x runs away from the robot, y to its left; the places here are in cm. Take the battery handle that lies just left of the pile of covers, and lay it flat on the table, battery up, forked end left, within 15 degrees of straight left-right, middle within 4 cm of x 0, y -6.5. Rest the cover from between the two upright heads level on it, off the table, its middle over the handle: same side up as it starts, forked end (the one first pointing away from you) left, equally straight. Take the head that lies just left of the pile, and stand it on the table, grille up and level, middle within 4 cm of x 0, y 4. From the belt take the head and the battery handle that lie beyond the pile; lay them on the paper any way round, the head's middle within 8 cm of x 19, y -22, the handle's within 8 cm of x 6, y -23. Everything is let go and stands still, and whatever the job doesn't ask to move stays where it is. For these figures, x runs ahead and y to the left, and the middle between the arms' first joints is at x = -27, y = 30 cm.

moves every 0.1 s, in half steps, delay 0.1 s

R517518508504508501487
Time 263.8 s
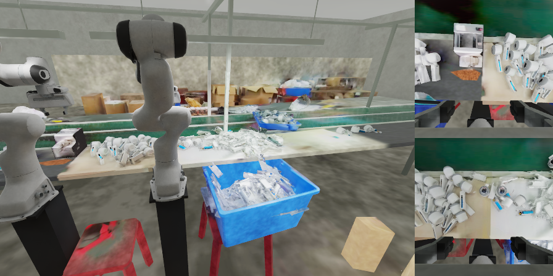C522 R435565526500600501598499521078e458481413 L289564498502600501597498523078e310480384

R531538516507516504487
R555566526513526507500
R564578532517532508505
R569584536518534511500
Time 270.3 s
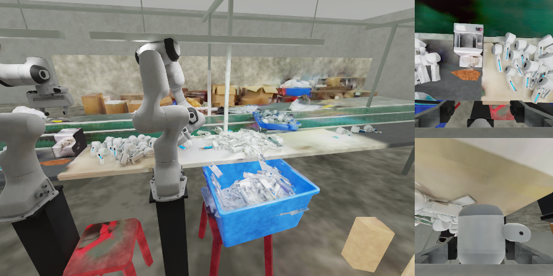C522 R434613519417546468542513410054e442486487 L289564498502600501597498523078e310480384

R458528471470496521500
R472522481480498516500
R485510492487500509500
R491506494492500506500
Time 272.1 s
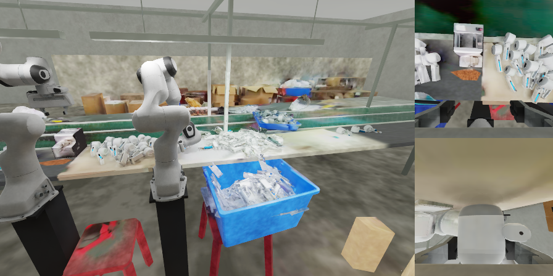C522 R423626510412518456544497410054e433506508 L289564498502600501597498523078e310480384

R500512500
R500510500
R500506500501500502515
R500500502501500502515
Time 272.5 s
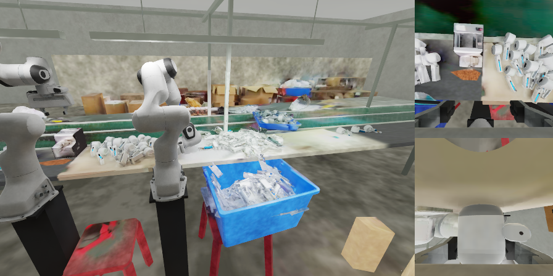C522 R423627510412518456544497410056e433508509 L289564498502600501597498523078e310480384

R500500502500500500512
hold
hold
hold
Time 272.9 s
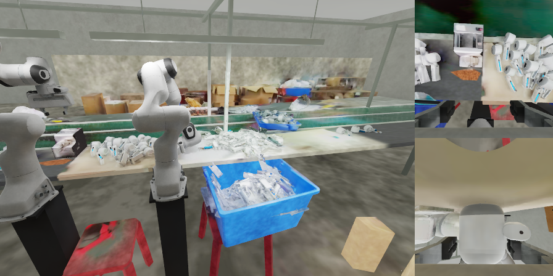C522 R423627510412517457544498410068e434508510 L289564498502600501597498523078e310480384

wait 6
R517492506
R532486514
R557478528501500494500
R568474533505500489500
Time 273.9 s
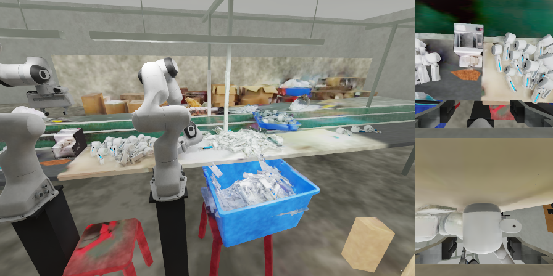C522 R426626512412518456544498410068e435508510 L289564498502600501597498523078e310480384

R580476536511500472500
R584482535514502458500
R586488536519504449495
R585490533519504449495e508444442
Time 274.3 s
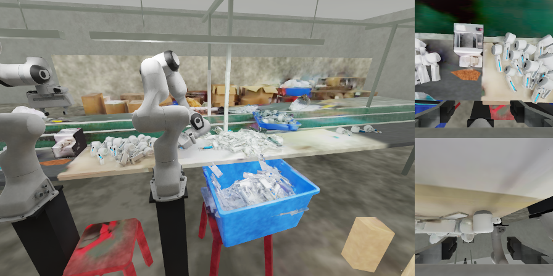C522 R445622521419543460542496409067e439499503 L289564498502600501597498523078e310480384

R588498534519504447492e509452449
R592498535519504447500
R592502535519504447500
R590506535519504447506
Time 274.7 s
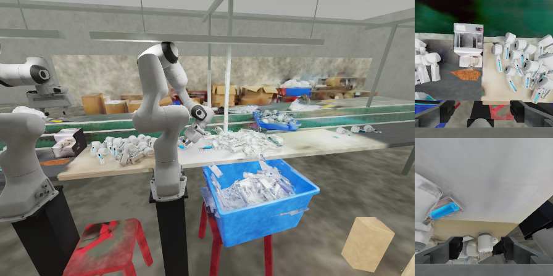C522 R464622529441576472537494407054e439490493 L289564498502600501597498523078e310480384

R592510537521506448500
R594510536523506448500
R588514534522506452500e486508507
R581518532520506453500e485518519
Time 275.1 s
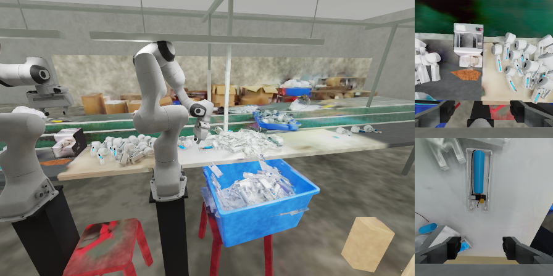C522 R484624538474596488530496405056e436489491 L289564498502600501597498523078e310480384

R562518525515506465500
R547516520513504474500
R528510513508502485500
R519506507504502491500
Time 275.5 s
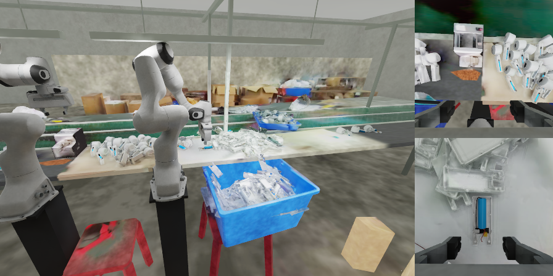C522 R496627543497600499526500404056e433492495 L289564498502600501597498523078e310480384

R506504501
R502502500
hold
hold
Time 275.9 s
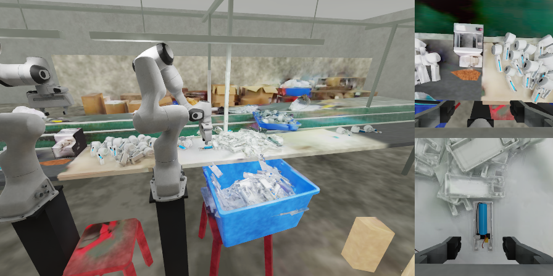C522 R497627544500600500526500403056e433494496 L289564498502600501597498523078e310480384

hold
R502516499
R504532499
R504540501500498500500
R503534503
R501524504
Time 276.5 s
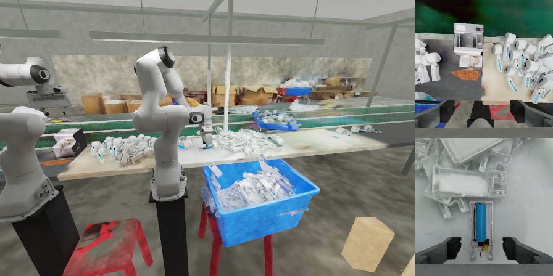C522 R498632543500600500526500403056e433497500 L289564498502600501597498523078e310480384

R502520500
R500516500
R500514502
R500514502
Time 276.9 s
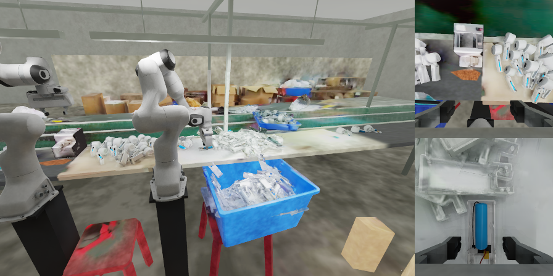C522 R498636543500600500526500404056e434500503 L289564498502600501597498523078e310480384

R502516500
R502516500
R502508500500498500495
R500504502500498500495
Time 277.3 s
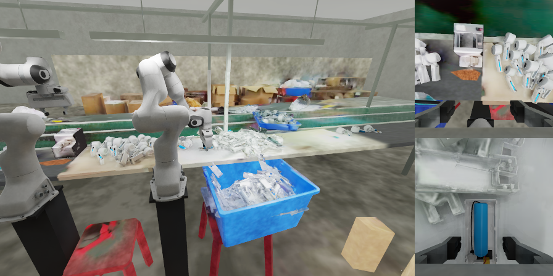C522 R498639544500600500527500404055e434502505 L289564498502600501597498523078e310480384

R500500500500500500493
R500500500500500500493
R500500500500500500493
R500500500500500500493
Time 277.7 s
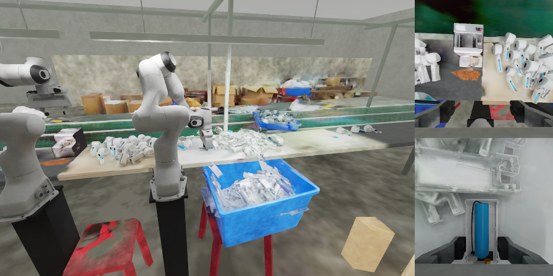C522 R498639544500600500527500404041e434502505 L289564498502600501597498523078e310480384

R500500500500500500495
R500500500500500500495
R500500500500500500506
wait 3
R491498494
R483498486
R469488474
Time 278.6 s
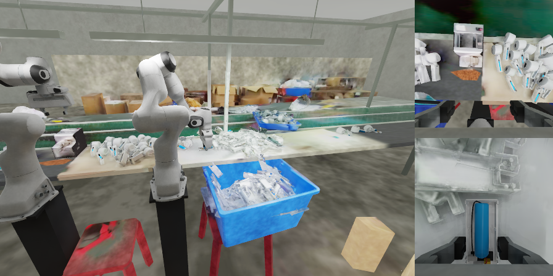C522 R497639543500600500527500404041e434501504 L289564498502600501597498523078e310480384

R463478468
R449468465
R440466460500502500500
R425476455500504498500
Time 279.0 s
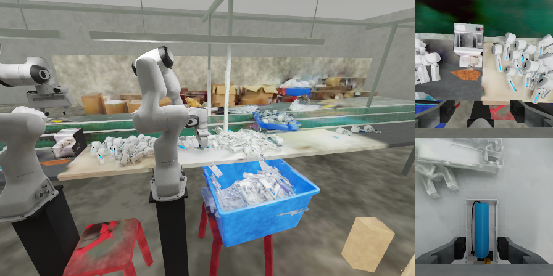C522 R489635537499600500527500404041e432495497 L289564498502600501597498523078e310480384

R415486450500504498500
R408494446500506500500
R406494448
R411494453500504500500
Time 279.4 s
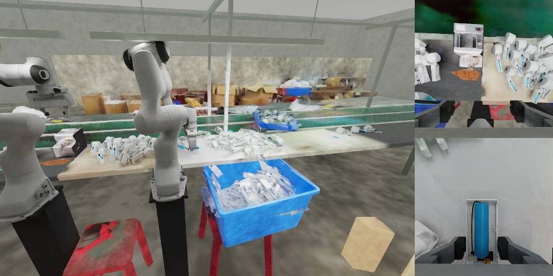C522 R471632527500600500524500403041e429487485 L289564498502600501597498523078e310480384

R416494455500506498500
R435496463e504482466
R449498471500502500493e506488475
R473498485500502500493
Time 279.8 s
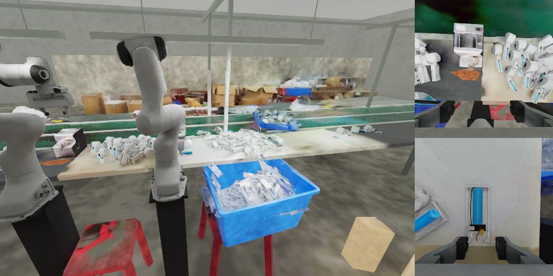C522 R455632518500600500521500402031e428483477 L289564498502600501597498523078e310480384

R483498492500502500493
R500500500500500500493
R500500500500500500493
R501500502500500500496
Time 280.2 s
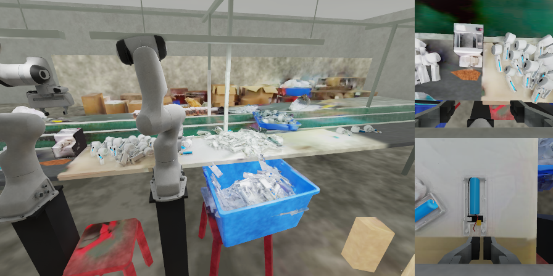C522 R452631517500600500520500402009e428483475 L289564498502600501597498523078e310480384

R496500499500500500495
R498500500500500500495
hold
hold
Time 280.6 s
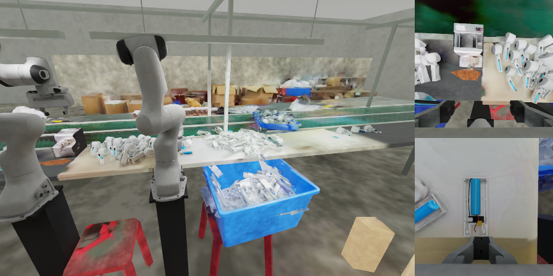C522 R452631517500600500520500402000e428483475 L289564498502600501597498523078e310480384

R513494505500500500540
R525488514500500500540
R538482522500500502540
R538482522500500502526
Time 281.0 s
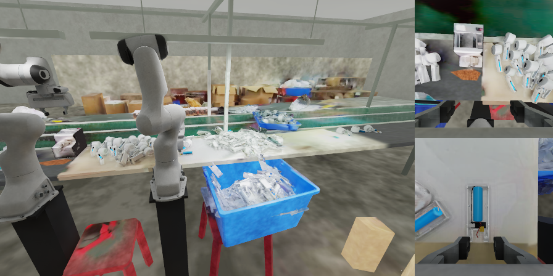C522 R456630520501600501520500402039e430482475 L289564498502600501597498523078e310480384

R526488513500500500511
R511492507498500500505
hold
hold
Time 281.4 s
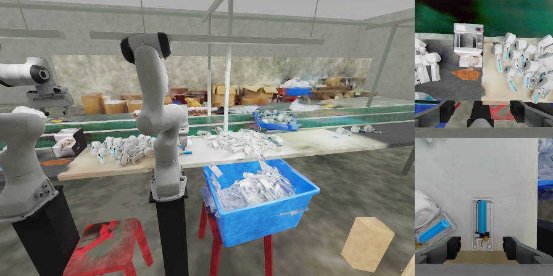C522 R461628522500600501520500402057e434481474 L289564498502600501597498523078e310480384

hold
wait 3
R500516500
R500530500
R504540501
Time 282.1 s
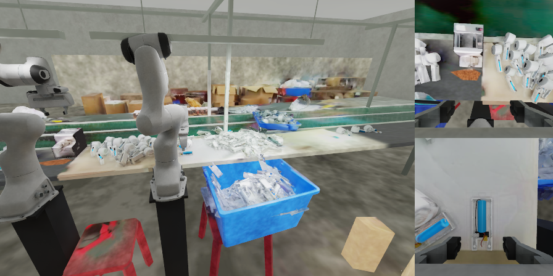C522 R461629522500600500520500402057e433482475 L289564498502600501597498523078e310480384

R499534504
R497526503
R500520502
R502518500
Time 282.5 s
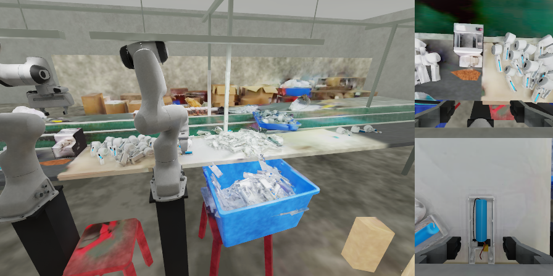C522 R461635522500600500520500402057e427487483 L289564498502600501597498523078e310480384

R500516500
R498516500
R498518501
R500518502
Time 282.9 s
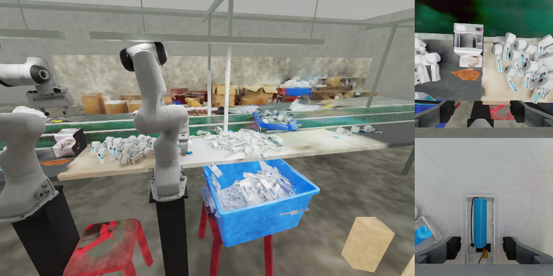C522 R461637522500600500520500402057e426489486 L289564498502600501597498523078e310480384

R501512502500500500495
R500504500500500500495
R498500500500500500493
R498500500500500500493
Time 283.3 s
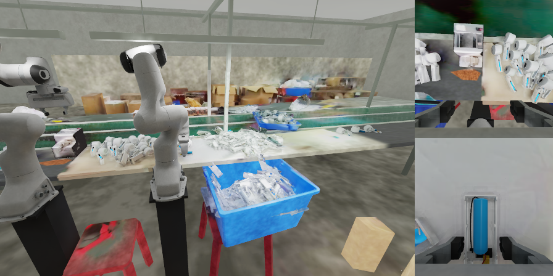C522 R461639522500600500521500402049e424491488 L289564498502600501597498523078e310480384

R498502500500500500493
R499502498500500500493
R500502500500500500495
R500502500500500500495
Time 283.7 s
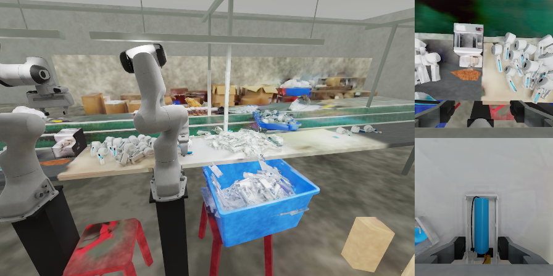C522 R461639522500600500521500402041e424491488 L289564498502600501597498523078e310480384

R500502500500500500506
hold
hold
hold
R498488500
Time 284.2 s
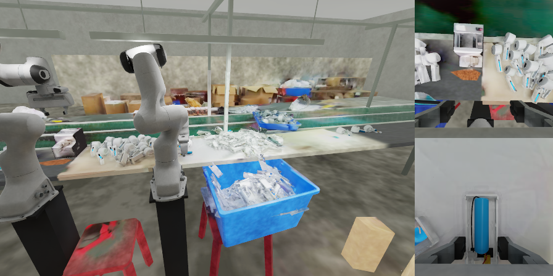C522 R461639522500600500521500402041e424491488 L289564498502600501597498523078e310480384

R499476498
R486464490
R475460484
R462472478
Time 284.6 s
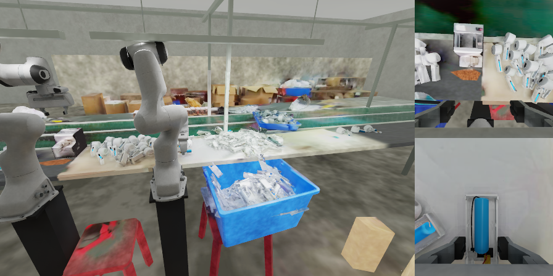C522 R459635521500600500521500402041e427487483 L289564498502600501597498523078e310480384

R458482477
R466492479
R475494486
R487494493502502500500
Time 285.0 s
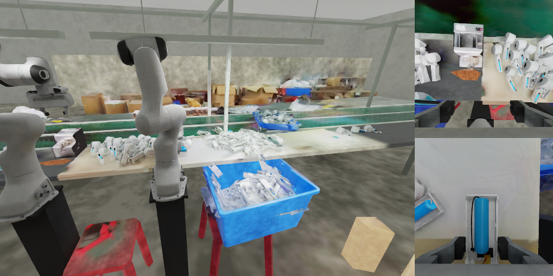C522 R452632517500600500521499402041e428483477 L289564498502600501597498523078e310480384

R493496496
R497496497
hold
hold
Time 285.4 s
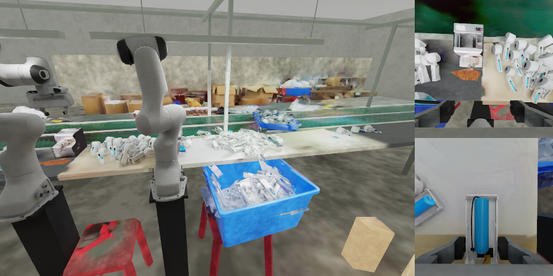C522 R451632516500600500520500402041e428483476 L289564498502600501597498523078e310480384

hold
R500506500
R500518500
R500518502
R499516504
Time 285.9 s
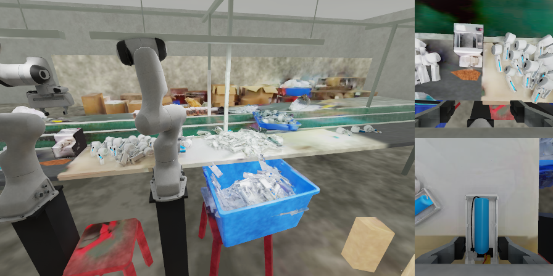C522 R451634516500600500520500402041e427484477 L289564498502600501597498523078e310480384

R498512501500500498500
R500516500
R500518502
R499516504
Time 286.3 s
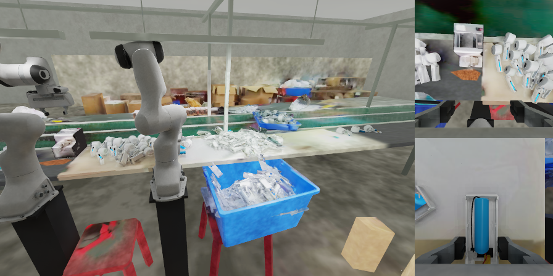C522 R451637516502600500520500402041e423487481 L289564498502600501597498523078e310480384

R502514500
R501510502
R498504501500500500515
R498500501500500500515
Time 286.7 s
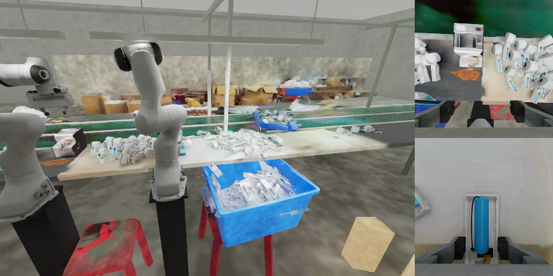C522 R451639516501600500520500402042e421489483 L289564498502600501597498523078e310480384

R500500500500502500512
hold
hold
hold
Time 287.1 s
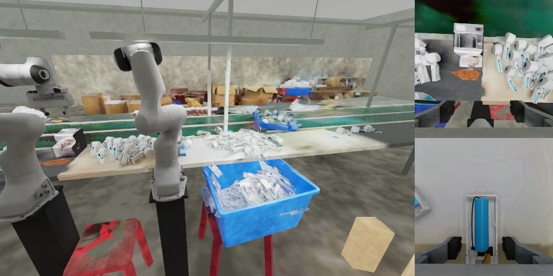C522 R451639516501600500519500402055e421489483 L289564498502600501597498523078e310480384

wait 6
R498482501500498500500
R497466503
R494444523498484501500
R492438541495472503500
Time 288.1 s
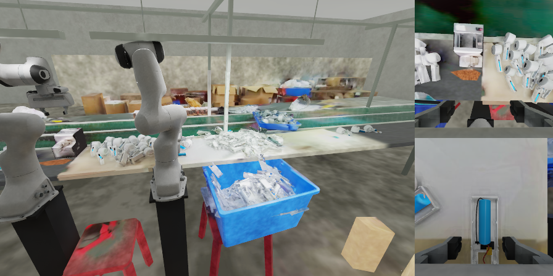C522 R450635518501600501522500402055e425486479 L289564498502600501597498523078e310480384

R488440575491456502495e549466450
R482442599489442503495e530480468
R481450619489434503493e502500499
R483460628489436503493
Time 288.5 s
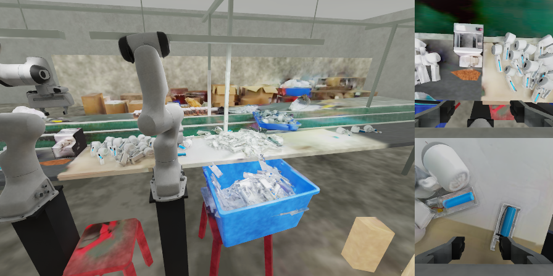C522 R447624532499600497551498414047e432481472 L289564498502600501597498523078e310480384

R486480616489442503493
R482492607491444504493
R480498606492446506493
R483500609492448508493
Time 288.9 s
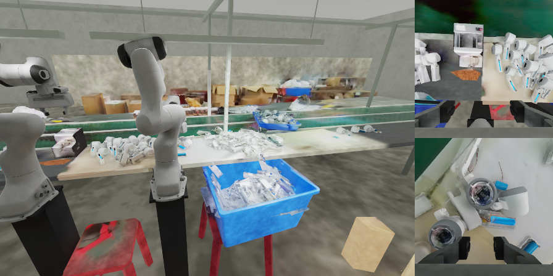C522 R443619556500600490583495445027e426486480 L289564498502600501597498523078e310480384

R484510599492452508500
R484518591492456508493
R485520568494466507506
R491518553494474507500e507534545
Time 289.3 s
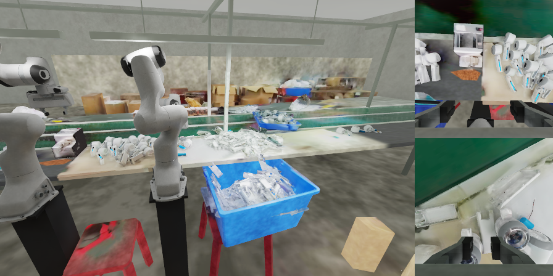C522 R440621575499599485597498477024e423495492 L289564498502600501597498523078e310480384

R493512529497482505500e510520527
R498508518498490501500
R501504506
R496504501
